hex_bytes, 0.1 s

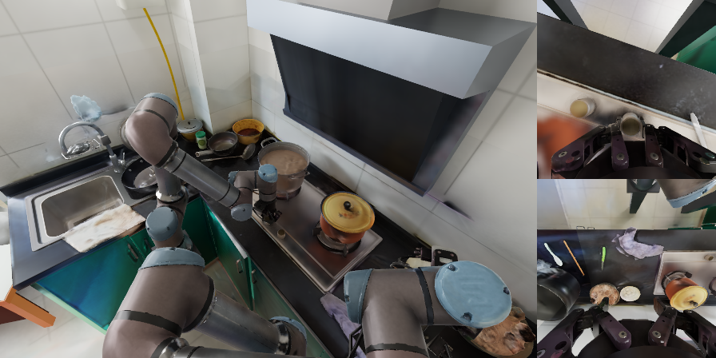R 364 594 216, 36 89 28, -62 0 79, 87. L -2 970 733, 0 100 0, -84 0 54, 37. Camera 999, 0 69 72, 100 0 0

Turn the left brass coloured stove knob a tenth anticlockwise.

80080080080080080000E7FF8007F38007FD80966C
